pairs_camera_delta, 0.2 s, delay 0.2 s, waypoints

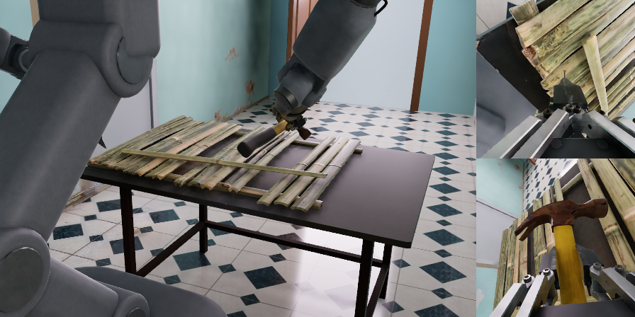R 122 -88 1300, -4 23 97, 70 70 -14, 25. L -374 -35 1355, 52 72 46, 64 -69 35, 0. Camera 483, 1 -95 -32

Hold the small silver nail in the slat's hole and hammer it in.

R: position x=-66 y=-1 z=+3 rotation rx=+2.1 ry=-4.3 rz=+3.2 grip=-25 | L: position x=+7 y=-1 z=-2 rotation rx=+8.1 ry=+9.6 rz=+1.4 grip=-1
